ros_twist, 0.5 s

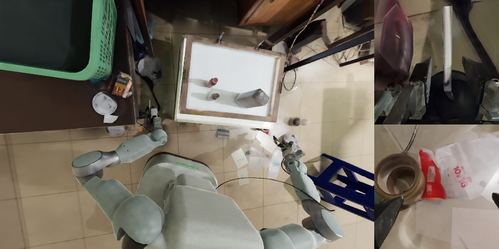R 451 -695 156, 57 -9 -82, -17 -99 0, 100. L 359 398 112, 55 48 -68, 39 -87 -29, 35. Camera 344 249 1089, -3 -17 -99, 32 -94 15

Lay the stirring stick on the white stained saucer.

right_twist: {linear: {x: 0.000, y: 0.000, z: 0.000}, angular: {x: 0.00, y: 0.00, z: 0.00}}
right_gripper: {position: 0.101}
left_twist: {linear: {x: 0.000, y: 0.000, z: -0.001}, angular: {x: 0.00, y: 0.00, z: 0.00}}
left_gripper: {position: 0.000}
